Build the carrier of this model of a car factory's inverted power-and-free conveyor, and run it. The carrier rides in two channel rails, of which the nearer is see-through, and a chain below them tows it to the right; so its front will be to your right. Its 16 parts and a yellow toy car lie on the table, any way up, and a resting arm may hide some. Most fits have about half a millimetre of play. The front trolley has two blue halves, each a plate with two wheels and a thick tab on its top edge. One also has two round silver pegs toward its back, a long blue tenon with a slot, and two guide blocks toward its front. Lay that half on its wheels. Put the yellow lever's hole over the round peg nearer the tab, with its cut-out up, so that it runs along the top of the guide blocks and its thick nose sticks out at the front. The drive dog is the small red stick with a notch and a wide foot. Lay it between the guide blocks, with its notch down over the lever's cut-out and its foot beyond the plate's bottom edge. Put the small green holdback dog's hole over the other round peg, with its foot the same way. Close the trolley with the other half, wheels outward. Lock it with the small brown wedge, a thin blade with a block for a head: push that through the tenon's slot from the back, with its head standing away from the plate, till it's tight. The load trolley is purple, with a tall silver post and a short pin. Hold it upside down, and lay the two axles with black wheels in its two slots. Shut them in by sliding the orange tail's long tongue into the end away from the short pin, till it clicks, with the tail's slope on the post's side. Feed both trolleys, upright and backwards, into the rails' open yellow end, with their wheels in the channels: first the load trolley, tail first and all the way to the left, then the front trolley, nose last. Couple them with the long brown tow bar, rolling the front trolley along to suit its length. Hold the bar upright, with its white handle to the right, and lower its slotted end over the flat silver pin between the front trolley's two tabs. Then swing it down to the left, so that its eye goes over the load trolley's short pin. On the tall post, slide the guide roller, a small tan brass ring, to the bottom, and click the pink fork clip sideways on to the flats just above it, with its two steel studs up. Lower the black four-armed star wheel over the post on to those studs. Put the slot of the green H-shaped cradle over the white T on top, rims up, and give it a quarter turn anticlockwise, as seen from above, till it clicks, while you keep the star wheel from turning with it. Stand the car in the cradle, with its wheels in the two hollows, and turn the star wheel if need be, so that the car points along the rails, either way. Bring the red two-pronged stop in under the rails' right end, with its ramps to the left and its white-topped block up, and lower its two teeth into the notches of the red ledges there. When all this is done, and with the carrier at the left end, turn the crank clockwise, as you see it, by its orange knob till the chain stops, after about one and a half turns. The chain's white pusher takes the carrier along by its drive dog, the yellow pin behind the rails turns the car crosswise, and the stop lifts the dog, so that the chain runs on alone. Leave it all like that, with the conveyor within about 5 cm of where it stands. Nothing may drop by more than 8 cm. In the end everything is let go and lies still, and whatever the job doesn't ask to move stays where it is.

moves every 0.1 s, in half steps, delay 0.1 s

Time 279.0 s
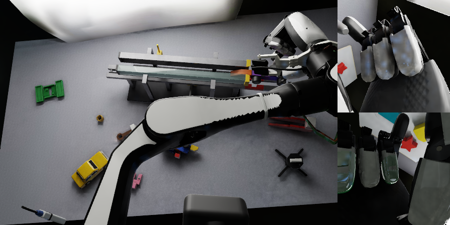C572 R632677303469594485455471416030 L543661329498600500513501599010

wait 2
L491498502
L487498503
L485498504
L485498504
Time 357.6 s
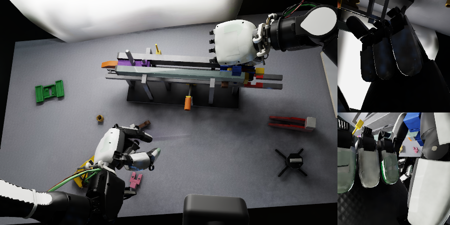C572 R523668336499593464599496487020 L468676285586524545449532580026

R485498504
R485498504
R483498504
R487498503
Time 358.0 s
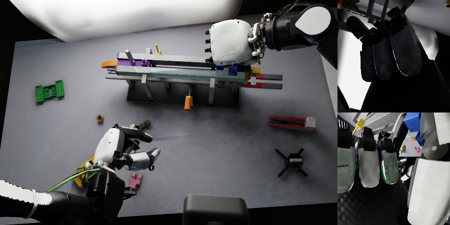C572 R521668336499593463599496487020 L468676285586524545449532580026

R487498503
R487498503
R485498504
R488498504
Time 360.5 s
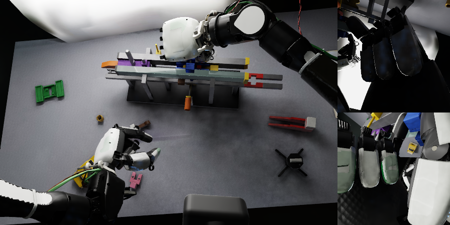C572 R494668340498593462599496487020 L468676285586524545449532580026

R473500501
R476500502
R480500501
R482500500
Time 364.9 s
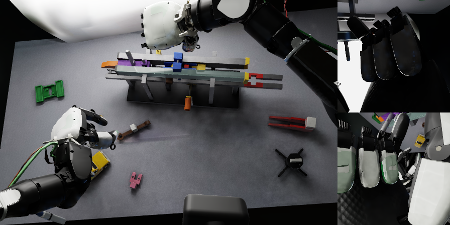C572 R486656341498593462599497488028 L437675297565558549432516571029

L450488528501492514500
L452490526501492514500
L442496527497492518500
L430494534496490521500
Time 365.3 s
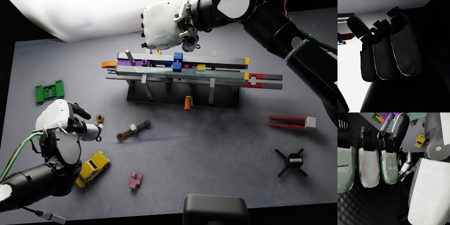C572 R486656341498593462599497488028 L426674302554567551427508568029

L452494526501492514500
L456494525500492513500
L445498524495494519500
L434496533498490520500
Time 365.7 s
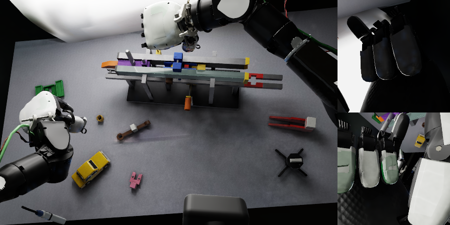C572 R486656341498593462599497488028 L415673306543574551424500564029

L451496525500492513500
L455496524499494514500
L445498527495494519500
L434496533496490521500
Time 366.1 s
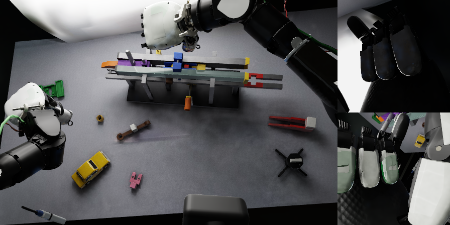C572 R486656341498593462599497488028 L404672311531580551422491561029

L453496525500492513500
L455498524500494513500
L445500524495494519500
L432498530495492525500
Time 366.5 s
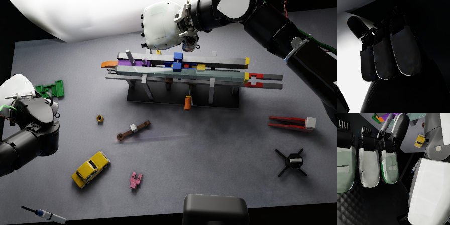C572 R486656341498592462599497488028 L394671315519584551420483558029

L452498524498492517500
R489498486509502511500 L480502511499496506500
R477496472518504522500 L500504503
R469500456520508528500 L503504500
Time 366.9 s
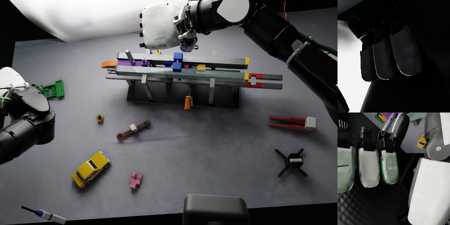C572 R483655339491594468599505487028 L387670318510586551420477555029

R471508452520512528500
R468516448516518526500
R466522445512522524500
R460530442507524518500
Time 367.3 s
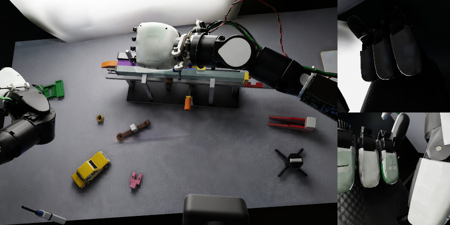C572 R475656331470594482594526478028 L387671318510586551420477555029

R458538439503526513500
R467526457502514506500
R465530457500516503500
R459538453498524501500
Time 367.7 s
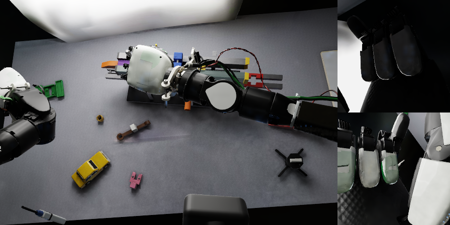C572 R470662324463592489588531465028 L387671318511586551420477555029

R467528462498518501500
R460538450496514498500
R458544454495522494500
R465536464496518495500
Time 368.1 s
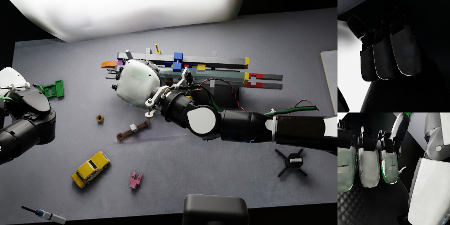C572 R465669318463593495581529450028 L387671318511586551420477555029

R457544457495518491500
R459552459496526483500
R465544467496520488500
R456544459496518485500
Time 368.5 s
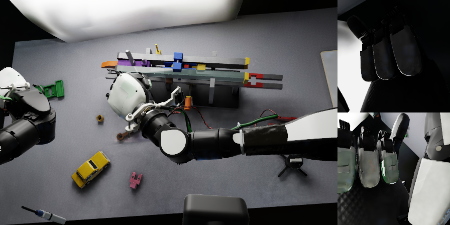C572 R459678312472596497575520436028 L387671318511586551420477555029

R458550462496524480500
R467536472499518486500
R464534465497514484500
R470536470498520481500
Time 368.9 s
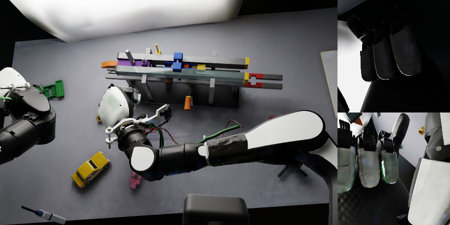C572 R455685308482598499568512428028 L387671318511586551420477555029

R475528479499520486500
R473526476499516486500
R478524479500516484500
R480524482500518487500
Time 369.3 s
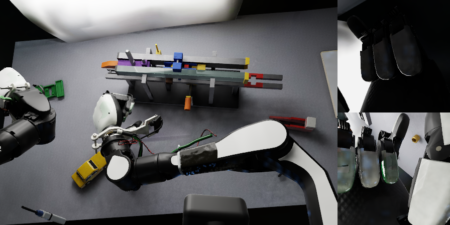C572 R452690305492600501558505419028 L387671318511586551420477555029

R483520483500514490500
R486514486500512490500
R490512488501512492500
R491512489501512492500
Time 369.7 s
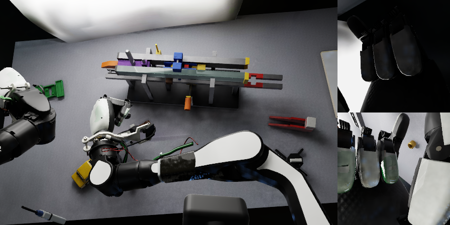C572 R451693304499600501551502414028 L387671318511586551420477555029

R492514491500512490500
R492514491500514490500
R492508491501510494500
R494504492
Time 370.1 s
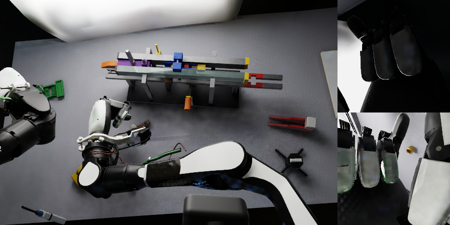C572 R450695303504600501543499410028 L387671318511586551420477555029

R496500495
hold
hold
hold
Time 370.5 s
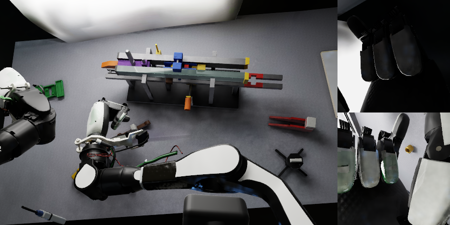C572 R449695302504600501543499410028 L387671318511586551420477555029

R501522502
R501546504501500502500
R503552500
R503544495
R499528496
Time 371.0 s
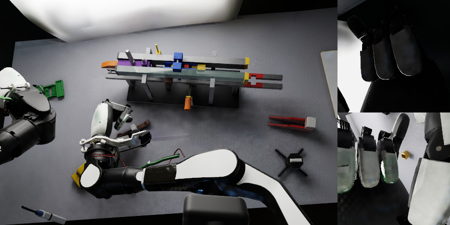C572 R450703303505600501543499410028 L387671318511586551420477555029

R499520498
R497508500502498499470
R499504498500498500470
R496500498500498500481
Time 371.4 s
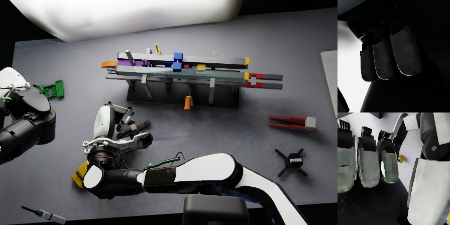C572 R450705303505600502543500410016 L387671318511586551420477555029

R499500498500500500486
R499500498501500502486
R499500498500500500486
R501486502
R502470506
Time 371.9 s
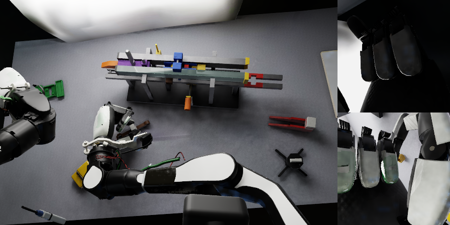C572 R450705302505600502543499410016 L387671318511586551420477555029

R503452503
R499430508
R499448508
R499474508
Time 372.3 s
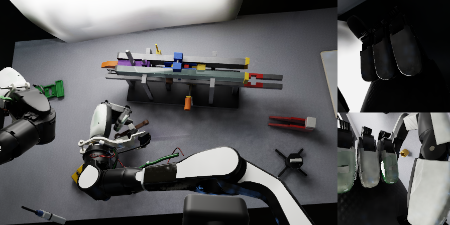C572 R449696302505600501544499410016 L387671318511586550420477555029

R503494503
R504502499
hold
hold
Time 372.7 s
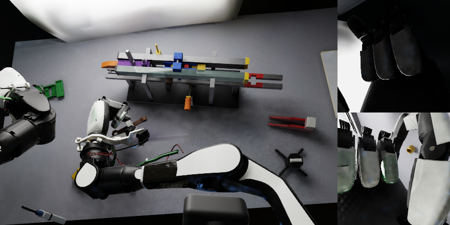C572 R449695303504600502543500410016 L387671318511586550420477555029

hold
R509478492500504510490
R517458486498506520490
R530436489496508529490
R535416502496510537490
R544414510498512538490
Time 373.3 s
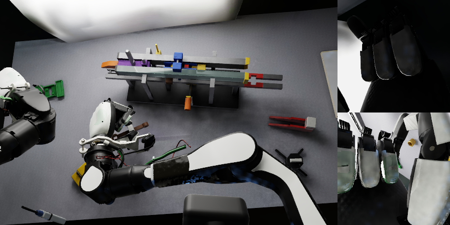C572 R453687298486599497539503408016 L387671318511586550420477555029

R548418515498512538490
R551426515495512538490
R551430518496512539490
R549434525498512538490
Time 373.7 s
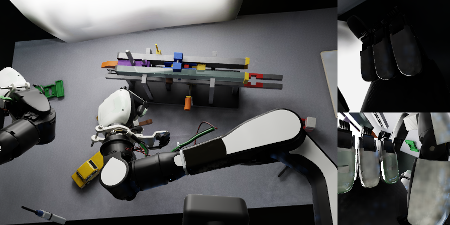C572 R460672299457590495528509404016 L387671318511586550420477555029

R547438526496512537490
R548444531495512538490
R549448532496512539490
R552454538495514538490
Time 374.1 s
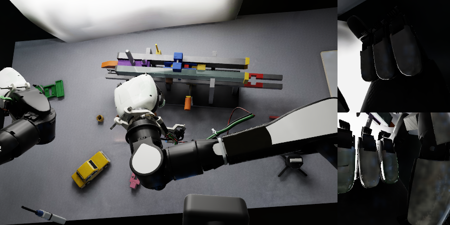C572 R466663302436577495520511403016 L387671318511586550420477555029

R553458540495514538490
R552462548496514537490
R553466552498512538490
R555474558496514537490
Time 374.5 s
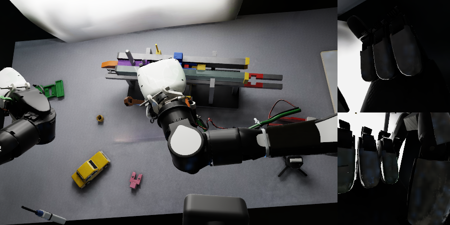C572 R473657309418557498509510401016 L387671318511586550420477555029

R559484560495516535490
R559488563493516536490
R557492564493514536490
R557498567494514533490
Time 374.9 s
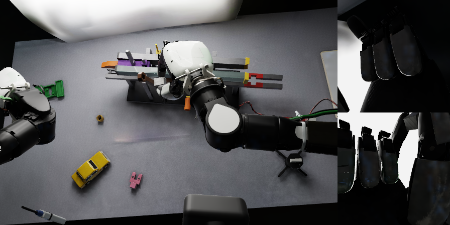C572 R480652319405531503499506400016 L387671318511586550420477555029

R552502564496512527490
R543506550495510519490
R533508540497506515490
R523508535497504513490
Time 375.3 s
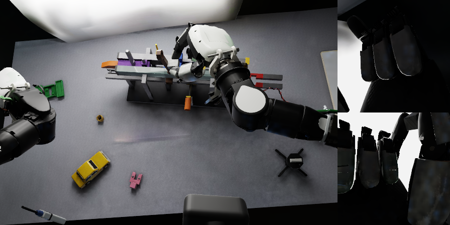C572 R487652329402515509492503400016 L387671318511586550420477555029

R517508527498504510490
R513506523498504507490
R512504518499502506490
R511504517499502506490
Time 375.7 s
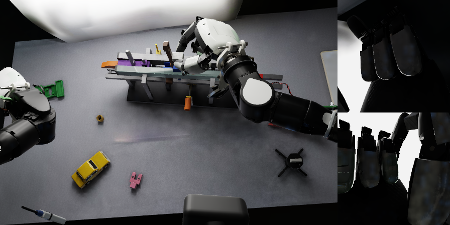C572 R489653332401509510490501401016 L387671318511586550420477555029

R510504515499502506490
R507504515499502506490
R507504515499502506490
R506504511
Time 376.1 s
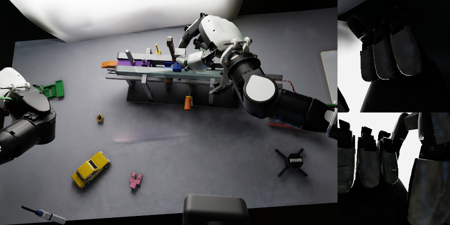C572 R490653335401505511489500401016 L387671318511586550420477555030

R504502505
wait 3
R500494500
R503488500
R503490500
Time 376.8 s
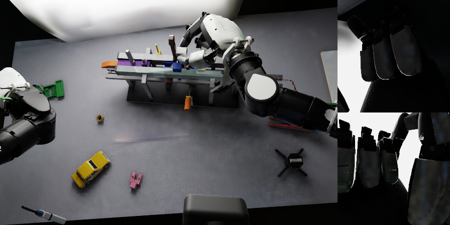C572 R491654335401505512488499401016 L387671318511586550420477555030

R501492502
R497496500
R497498500
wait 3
R497504500
R497510500
R498512501
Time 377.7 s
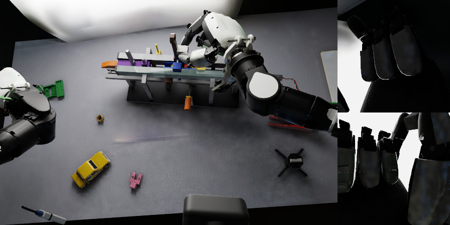C572 R491653336401504512488500401016 L387671318511586550420477555030

R500512500
R500512500
R501512502
R501512502
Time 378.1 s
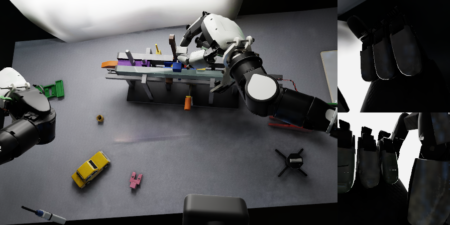C572 R491654336401504512488500401016 L387671318511586550420477555030

R501510502
R503508500
R502506499
hold
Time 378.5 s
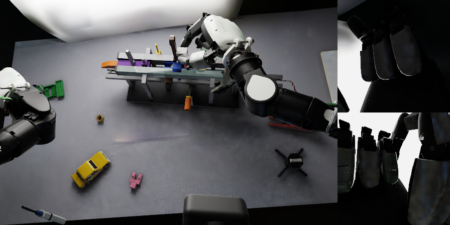C572 R491655336401504512488500401016 L387671318511586550420477555030

hold
R501506502
R500510500
R500514500
R499514498500498500490
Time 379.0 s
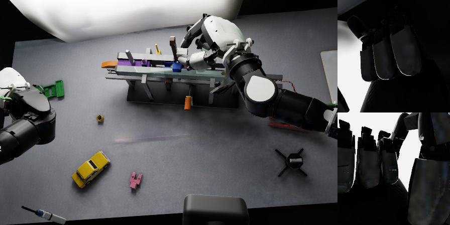C572 R491656336401504512488500401016 L387671318511586550420477555030

R499514498
R500514500
R500512500
R498512501
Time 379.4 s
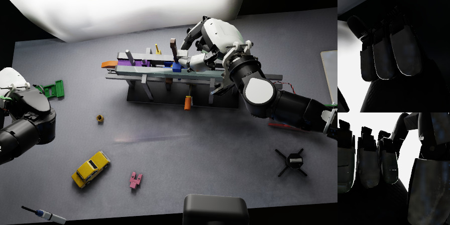C572 R491659336401504511488500401016 L387671318511586550420477555030

R498508501
R499504498
hold
hold
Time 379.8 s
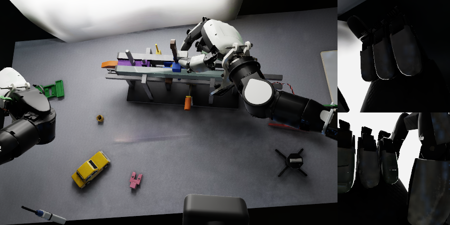C572 R491659336401504511489500401016 L387671318511586550420477555030

hold
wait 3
R494496499500498490490
R490490500501498479490
R484488503500500472490
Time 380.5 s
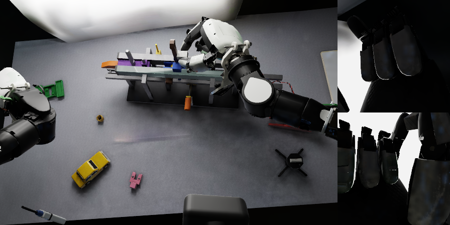C572 R490659336401511511489501401016 L387671318511586550420477555030

R484490505498502468490
R480490504496500467490
R477490503496500467490
R475490505496500467490
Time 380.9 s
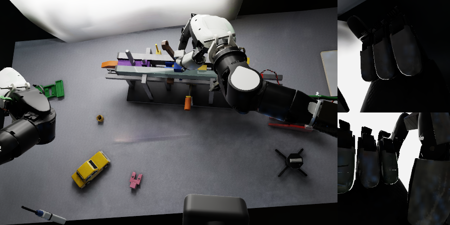C572 R489658336407535510490501401016 L387671318511586550420477555030

R474492503496500467490
R474492503498502466507
R474494503498502466500
R470494504498500466500
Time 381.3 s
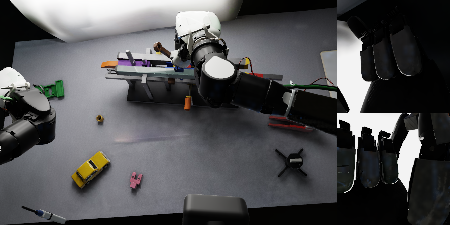C572 R486658336419558509490501401016 L387671318511586550420477555030

R467496504498500466500
R464500503496500467500
R463502502497498471500
R464504501499498480500
